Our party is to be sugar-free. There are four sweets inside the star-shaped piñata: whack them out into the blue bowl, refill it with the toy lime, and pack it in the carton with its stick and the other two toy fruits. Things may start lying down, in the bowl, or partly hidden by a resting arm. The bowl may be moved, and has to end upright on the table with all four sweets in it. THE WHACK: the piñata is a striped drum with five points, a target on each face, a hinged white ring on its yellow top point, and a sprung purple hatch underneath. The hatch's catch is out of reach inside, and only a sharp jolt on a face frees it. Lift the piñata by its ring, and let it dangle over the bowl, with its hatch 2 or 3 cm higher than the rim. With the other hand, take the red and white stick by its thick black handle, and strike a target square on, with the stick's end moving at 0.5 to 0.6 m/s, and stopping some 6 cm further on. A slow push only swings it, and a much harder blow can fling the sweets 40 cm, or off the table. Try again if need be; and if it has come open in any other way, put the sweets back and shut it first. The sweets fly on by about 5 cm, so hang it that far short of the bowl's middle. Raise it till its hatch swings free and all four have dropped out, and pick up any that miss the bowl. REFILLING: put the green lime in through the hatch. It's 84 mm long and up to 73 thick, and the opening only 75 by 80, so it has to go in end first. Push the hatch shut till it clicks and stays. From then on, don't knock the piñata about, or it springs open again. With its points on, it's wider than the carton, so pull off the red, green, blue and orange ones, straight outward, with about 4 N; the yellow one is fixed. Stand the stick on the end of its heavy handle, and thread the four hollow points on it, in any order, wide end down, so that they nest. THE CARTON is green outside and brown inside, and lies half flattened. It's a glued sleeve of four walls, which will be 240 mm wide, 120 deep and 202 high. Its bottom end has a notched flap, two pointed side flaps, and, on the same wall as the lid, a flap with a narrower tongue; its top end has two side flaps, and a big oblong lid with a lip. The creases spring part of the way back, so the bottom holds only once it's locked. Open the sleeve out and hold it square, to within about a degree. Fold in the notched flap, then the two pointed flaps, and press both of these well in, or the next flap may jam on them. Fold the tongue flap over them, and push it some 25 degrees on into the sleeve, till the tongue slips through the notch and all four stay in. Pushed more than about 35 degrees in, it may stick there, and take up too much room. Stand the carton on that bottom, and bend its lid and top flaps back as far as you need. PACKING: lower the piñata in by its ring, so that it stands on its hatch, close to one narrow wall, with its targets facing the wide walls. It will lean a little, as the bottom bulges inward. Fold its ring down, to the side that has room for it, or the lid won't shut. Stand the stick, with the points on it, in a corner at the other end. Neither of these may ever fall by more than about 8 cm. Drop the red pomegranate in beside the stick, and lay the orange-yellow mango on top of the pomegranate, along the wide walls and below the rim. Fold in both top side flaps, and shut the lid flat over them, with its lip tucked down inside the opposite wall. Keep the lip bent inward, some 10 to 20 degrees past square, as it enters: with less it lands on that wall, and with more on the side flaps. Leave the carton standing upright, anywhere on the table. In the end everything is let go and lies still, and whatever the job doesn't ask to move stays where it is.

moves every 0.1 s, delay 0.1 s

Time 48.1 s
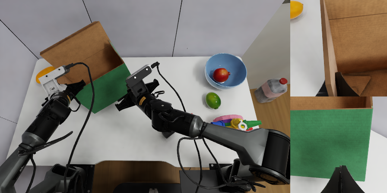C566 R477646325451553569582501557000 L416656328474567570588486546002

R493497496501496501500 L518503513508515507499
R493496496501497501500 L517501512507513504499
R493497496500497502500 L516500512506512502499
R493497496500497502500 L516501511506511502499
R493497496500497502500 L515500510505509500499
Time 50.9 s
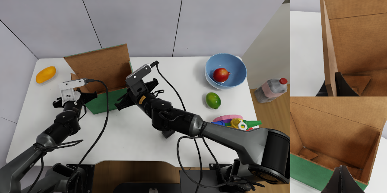C566 R476645326450553569581501558000 L422666331480558579597499525002

R481499530501495501500 L507499504500505499499
R480499531501495501500 L507499504500505499499
R479498533501495502500 L507499504500505499499
R479497532501496502500 L507499504500504499499
R480497534501496503500 L507499504500504500499
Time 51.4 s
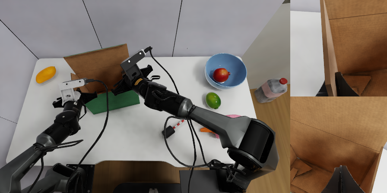C566 R471646340448553567580501560000 L422666331480558579597499525002

R479497537502496503500 L506499504500504500499
R482497530502496502500 L506499504500504500499
R484496529502497502500 L506499504500504500499
R484495530502497502500 L506499504500504500499
R485496534502498502500 L506499504500504500499
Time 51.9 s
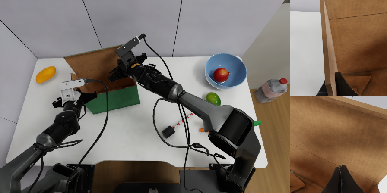C566 R466647353446553566578502562000 L422666331481558579597499524002

R487499535 L506499503500503499499
R488504534 L505499502
R488507533 L504499502
R489509529 L504499502
R491510525 L504499502
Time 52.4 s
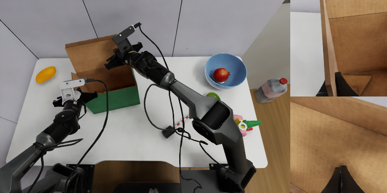C566 R462648367445552565578503563000 L422666332482559579597499523002

R494508510 L504499501
R497505498501499500500 L504499501
R502505481500499499500 L504499501
R505505468499499499500 L503500501
R502500470 L503499501
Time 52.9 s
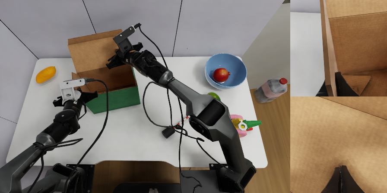C566 R464653368447555564578502563000 L423666332483559579598499522002

R500497466499498500500
R501501462498498499500
R501503464
R503502462498499499500
R506502461498499499500
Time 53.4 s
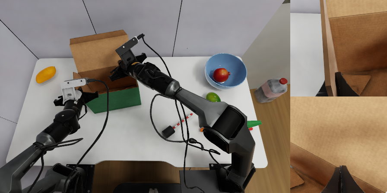C566 R467652354448558563578502563000 L424666332484559579598499520002

R504501469
R509500479
R515499486500499500500
R522497495
R525491502502498502500
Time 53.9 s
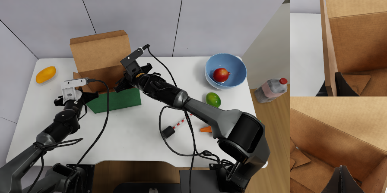C566 R473654343450562561578502562000 L424666332484559579598499520002

R527493509502498503500
R528497511502499502500
R525503510503499502500
R522508510503499502500
R516507508503499502500
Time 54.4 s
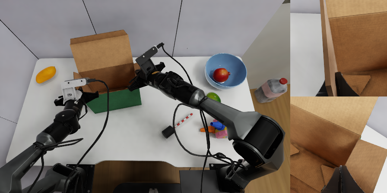C566 R485655345450562560578502563000 L424666332484559579598499520002

R511505505502499502500
R509493497
R510483489
R514472480
R517466474
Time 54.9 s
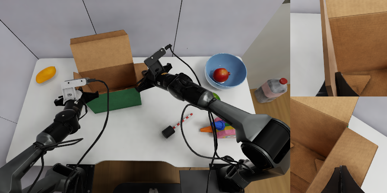C566 R492655343449562560577503563000 L424666332484559579598499520002

R514470477
R509477481
R502488489
R498494494
R496497498
